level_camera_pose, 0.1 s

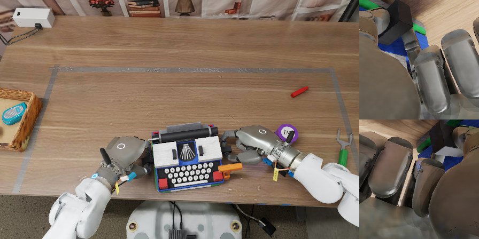R 131 735 254, -49 87 -4, 12 2 -99, 14, tips -57 -151 228, -56 -174 228, -30 -138 134, -6 -138 134, 8 -149 123. L -99 737 222, 17 98 5, -12 -2 99, 14, tips -60 153 217, -61 177 219, -35 150 122, -17 156 123, 5 158 114. Camera 778, -1 90 44, 100 1 0
R533684313451587496512502401014t500500500i500500500m500500500r500500500l500500500 L475684305517598505488498599014t500500500i500500500m500500500r500500500l500500500

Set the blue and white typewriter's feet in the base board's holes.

R533685313451587496513502401000 L475685306517598505487497599000
